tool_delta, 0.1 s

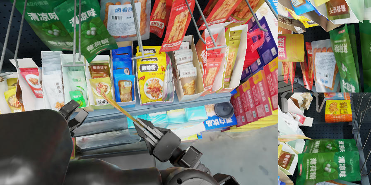R 6 522 96, -76 0 65, 65 0 76, 6. L -169 526 151, 59 1 81, 0 -100 0, 90. Camera 753, 1 94 35, 100 -1 0

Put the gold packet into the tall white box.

R500499500500500500494 L507498534500501500501
